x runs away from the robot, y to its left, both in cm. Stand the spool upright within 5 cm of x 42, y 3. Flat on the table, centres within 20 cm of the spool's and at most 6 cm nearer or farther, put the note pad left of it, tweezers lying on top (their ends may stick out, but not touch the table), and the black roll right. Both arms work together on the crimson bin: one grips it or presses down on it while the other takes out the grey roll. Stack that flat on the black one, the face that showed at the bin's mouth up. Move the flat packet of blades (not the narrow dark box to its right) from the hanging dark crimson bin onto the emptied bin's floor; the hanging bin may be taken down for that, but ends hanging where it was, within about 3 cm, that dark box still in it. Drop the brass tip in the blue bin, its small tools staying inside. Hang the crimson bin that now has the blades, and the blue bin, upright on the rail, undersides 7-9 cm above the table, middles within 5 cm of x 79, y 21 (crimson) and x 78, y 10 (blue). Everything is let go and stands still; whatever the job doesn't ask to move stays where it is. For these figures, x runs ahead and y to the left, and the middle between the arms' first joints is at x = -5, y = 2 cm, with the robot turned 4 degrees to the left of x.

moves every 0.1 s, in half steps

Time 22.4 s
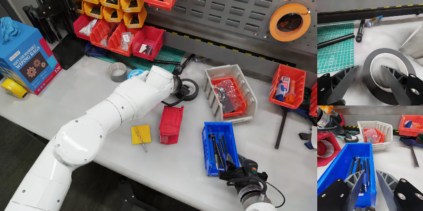C559 R563680302502555584600500497030e574653164 L520691388535577554584500446057e448614288

L495494507
L496496505
L498496505
L500496504
L501496503
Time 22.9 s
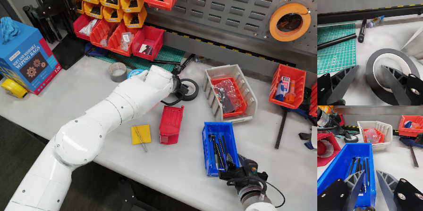C559 R563680302502555584600500497030e575653164 L519691389534577554584501446057e447614288

L505496498
L505496498
L502496501
hold
hold
hold
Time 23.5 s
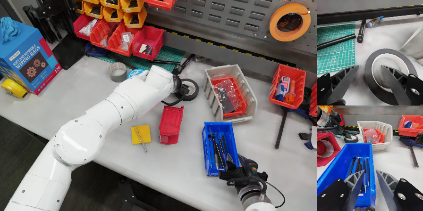C559 R563680302502555584600500497030e575653164 L520691389534577554584500446057e447614288

hold
hold
hold
R502500501500498500470 L500500500500500500460
R500500500500498500470 L500500500500500500460
R502500501500500500483 L500500500500500500460
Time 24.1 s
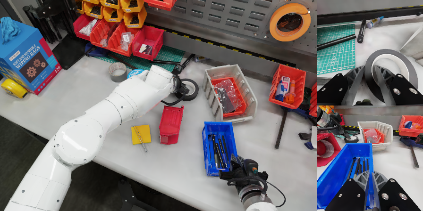C559 R563680302502554584600500498002e575652164 L520690389535576554584500446023e447614288

L500500500500500500476
L500502500500500500479
L500502500500500500479
L500502500500500500479
R500480496
R500456491
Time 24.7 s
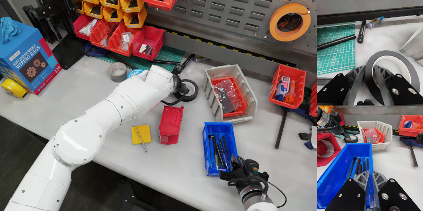C559 R563679301502556583600500498002e575652165 L520690389535576554584500446022e447614288

R499420487e520470498
R499392488507500499498e526460500
R500382485506500496498 L497474497
R497380481 L496446494
R510374498505498498498e539438521 L496418494
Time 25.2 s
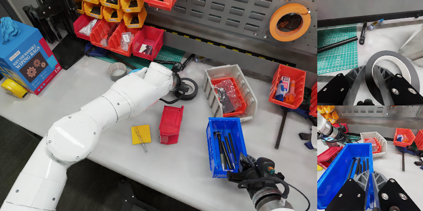C559 R562659296501557582600501498002e579647166 L519687388534577554584500446022e445611289

R522376514506496496498e552398516 L499410493
R555422555504496495498 L499406487
R568462589505494498498 L502404481501504498490
R582494597501494498498 L513422445501514498490
R594502596498494495498e483258573 L521440411501524498490e423460501
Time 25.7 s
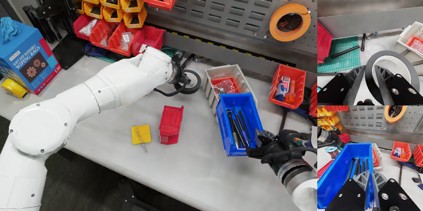C559 R570642309495553585600503505002e589603170 L518666383536577553583500444022e435598289

R584508593496494494498e481364599 L533460384500532500490e422470499
R559510580499494497498 L541466376500532500490
R542504560 L545476373500532500490
R532500547500498500498 L546480376501532498490
R513496525 L550490382501530498490
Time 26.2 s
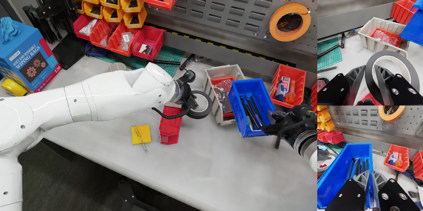C559 R586644327493555583600500509002e586583190 L528661351550577540563500423022e421592288

R503494512 L554496382501528498490
R498492505 L557504385500528500490
R496490505 L558506388500526500490e511514505
R496490505 L559514390501524498490e516522507
R496490505 L557524390500524500490
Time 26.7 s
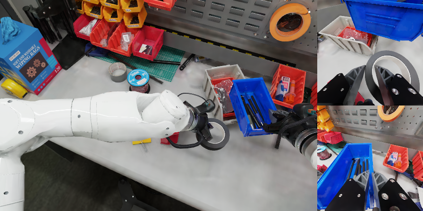C559 R587644328493555583600500509002e586583191 L541663324557577529545500411022e422593289

R496492505 L544548410500518500490
R497496503 L530566432501512498490
L512586453
L504590460e513558510
L501582472e509558508
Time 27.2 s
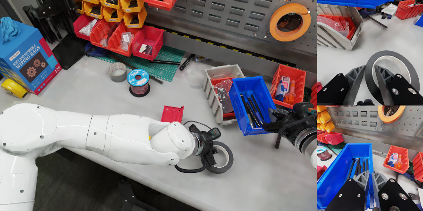C559 R586643328492555583600500509002e585583191 L547681311560576525538500408022e427602291

L503572473
L503548484
L500534491
L501514498
L502504501
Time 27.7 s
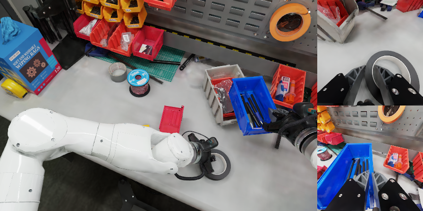C559 R586643328492555583600500509002e585583191 L547690308560576524538500408022e428608291

hold
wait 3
L498502499499500502519
L498502499499500502519
L498500499500500500516
L502498501
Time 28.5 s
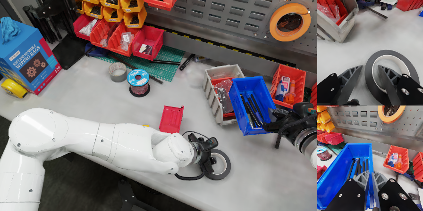C559 R586643328492555583600500509002e585583191 L547691308560576524538500408040e428607291

hold
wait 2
L496470500
L490442498
L479406497
L467392494
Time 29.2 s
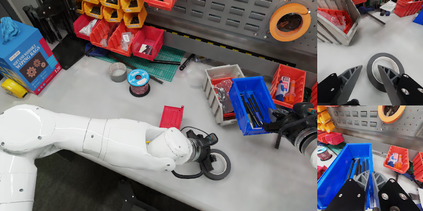C559 R586643328492555583600500509002e585583191 L544679307559577524539499408040e423602290

L450382500503498499500e435464489
L437382503504494500500e426470485
R473500512500504500498 L417410520506482496500
R444500523502510501498 L400438535507472494500
R404500534501514503498 L384472545507464494500
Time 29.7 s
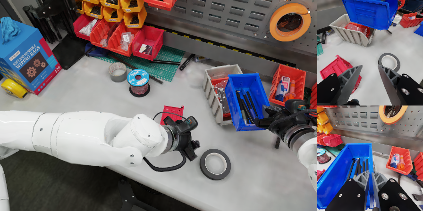C559 R582643331496554584600500505002e585581193 L525659312557575533550501414040e405596287

R389502539499518502498 L382484549507462494500
R376502544497516501498 L381496548506462496500e416530468
R376502544499516502498 L382496551506460496500e422536464
R377502547500518500498 L383496547505460493500
R377504547500518500498 L382496549505460493500
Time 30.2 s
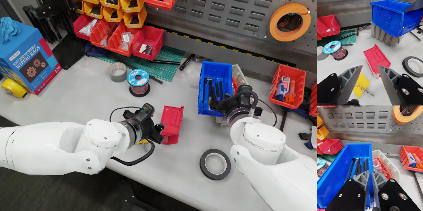C559 R551643343512554583599503483002e572573215 L492656327542569558580502440040e383602277

R381504553500518500498e429496607 L382496549505460493500
R389500558499520502498e420506607 L380498550506460496500
R419506585498520504498 L390498546506464496500
R452508610497520501498 L404498541504466495500e466526468
R498514615495518502498 L425500531503474497500e477522477
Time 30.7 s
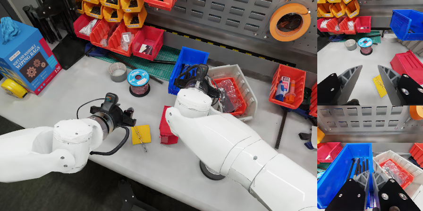C559 R531645362526557578594503467002e552576241 L465655339524565572595500468040e372606267

R514516613495512502498 L441498524503480497500
R536518601495510502498 L468498512501490498500
R539522589494506504498 L489498504
R542516569e459566539
R539508554
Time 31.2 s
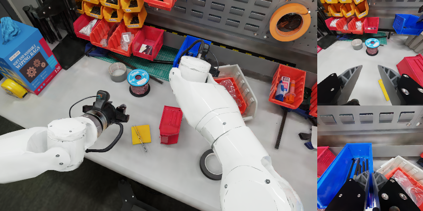C559 R537650384528561574592504462002e537591254 L460655341520564574597499475040e370608265

R532504542
R529500534
R522506520
R514512508
R506518501
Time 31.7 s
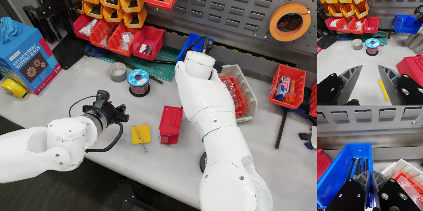C559 R541652389528561574592504461002e531600258 L460655341520564574597499475040e370608265

R506518501
R504520500
R506520501
R506516501503500497498
R507512499509500495498
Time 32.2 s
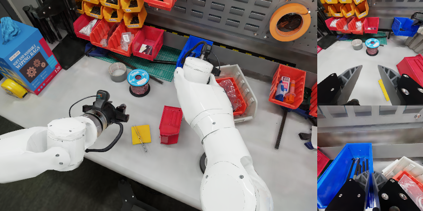C559 R541657390528559575592505461002e532601258 L460655341520564574597499475040e370608265

R504512495510498493498
R504510495510498493498e511480494
R503506497506500496498e501486498
R509498500502500495498
R506496501
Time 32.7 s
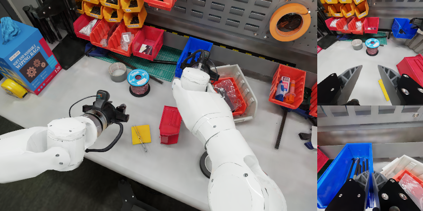C559 R540660389529555578592505462002e535598257 L460655341520564574597499475040e370608265

R505494502
R505494502
R506494501
R504498500
R502498501
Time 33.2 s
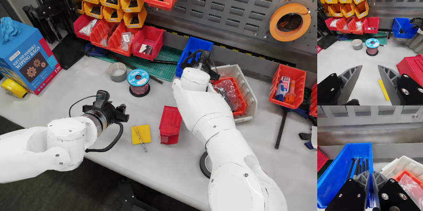C559 R541659389530554578592504462002e535598257 L460655341520564574597499475040e370608265

hold
hold
hold
hold
R500500500500500500523
R500500500500500500523
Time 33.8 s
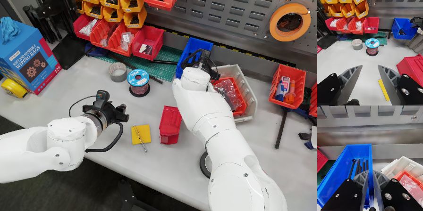C559 R541659389530554579592504462015e535598257 L460655341520564574597499475040e370608265

R498502499498500499517
hold
hold
R501504498
R501504498
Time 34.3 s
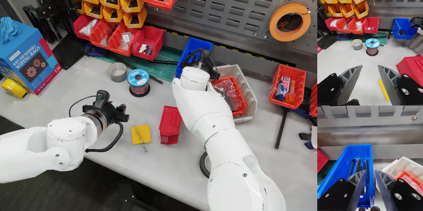C559 R541659389530554578592503462024e535597256 L460655341520564574597499475040e370608265

R494484480
R486466461
R476446446502498505500
R469446436500496509500
R464464417503490534500
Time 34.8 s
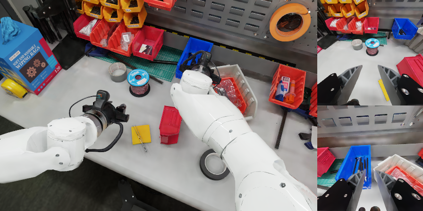C559 R537651377526556579592510463024e546586248 L460655341520564574597499475040e370608265

R459480399504484556500
R466496383504484571500e662510390
R455500378504480576500e656550378
R459512375503480578500
R460522371503480578500
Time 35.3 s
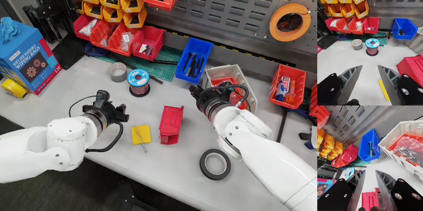C559 R529650352482555581576560476024e578589223 L460655341520564574597499475040e370608265

R467530372501482577500
R471536372500484574500
R477536378500484570500
R478538386499486567500
R481548419500490550500
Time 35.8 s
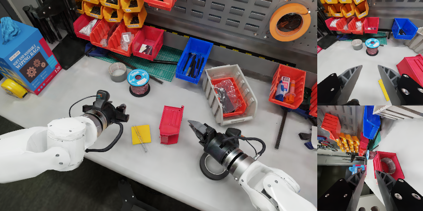C559 R521656321441526576526596487024e591608196 L460655341520564574597499475040e370608265

R479560447499492537500
R481556483498496519500e495498541
R487554505e491484555
R492526509
R498508504
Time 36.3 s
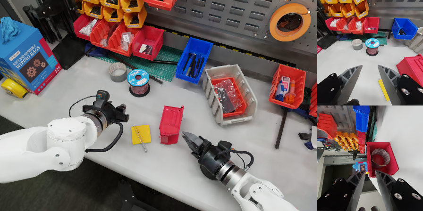C559 R517667316435517574511599487024e590609203 L460655341520564574597499475040e370608265

hold
R501496503
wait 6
R491502511505500504500
R481504524508500506500
R475512528508498508500
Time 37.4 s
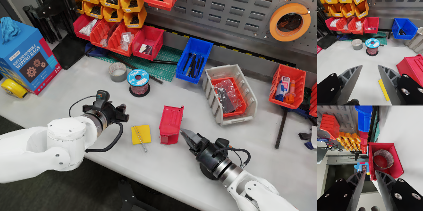C559 R515667319434512575508599492024e589610207 L460655341520564574597499475040e370608265

R475510528509500508500e477500567
R477510527509500508500e476498566
R475514522507498505500
R489510515
R494508504
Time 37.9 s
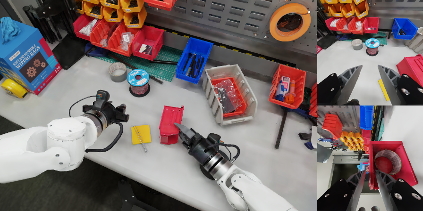C559 R510668325434503575503600498024e585612219 L460655341520564574597499475040e370608265

hold
hold
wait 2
R500500500500500500475
R500500500500500500475
R500500500500500500488
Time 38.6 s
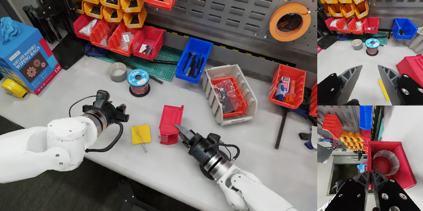C559 R510668325434503575503600498002e585612218 L460655341520564574597499475040e370608265

hold
hold
hold
R500472500499500497498
R500446500499500493498
R497448501495502472498
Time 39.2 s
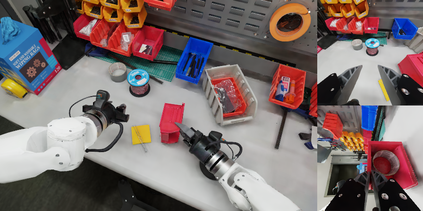C559 R510664325435510575509599495002e586607216 L460655341520564574597499475040e370608265

R495470502489502449498
R493474501487502440498
R494474504487500435498
R490484502486500433498
R491490505487500431498e469442526
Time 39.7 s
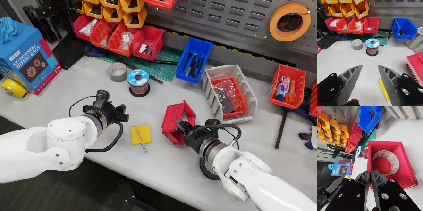C559 R511663326455553572561577480002e581587215 L460655341520564574597499475040e370608265

R490502502487500431498e459454543
R489506506488502433498
R488522503484500432498
R492528508484500432498e408466591
R496528509488502438498e415494585
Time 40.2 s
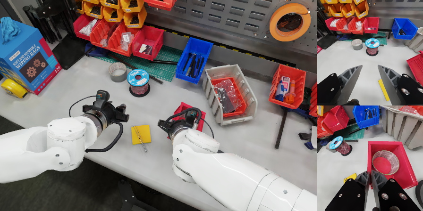C559 R511669326499578562592525471002e564576231 L460655341520564574597499475040e370608265

R489530506488502447498
R492534503490500463498
R496536505495500476498e467534545
R504536502499502488498e502548529
R495534498
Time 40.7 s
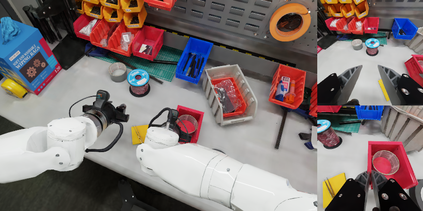C559 R509676327518579558595500470002e552581244 L460655341520564574597499475040e370608265

R500516500
R504504502e507512503
R503504499e506510501
R503504499
R503504499
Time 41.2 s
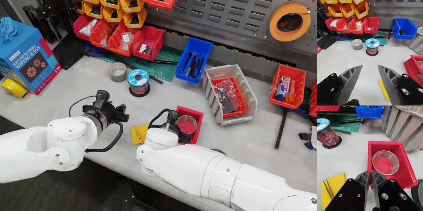C559 R509678327518579558595500469002e553583244 L460655341520564574597499475040e370608265

R503504499
R503504499
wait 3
R501502498498500499524 L500500500500500500485
R501502498498500499524 L500500500500500500485
R499496502500500500517 L500500500500500500491
R497494501
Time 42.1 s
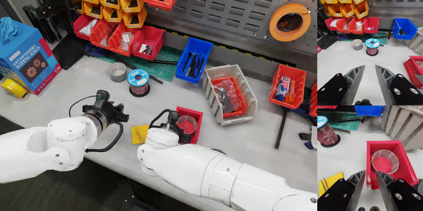C559 R510679327519580557595500469025e553583244 L460655341520564574597499475026e370608265

R497496501
R499496502
hold
R493478486
R489458469
R499452467503480499500e550490461
R513458471501462498500e577498440
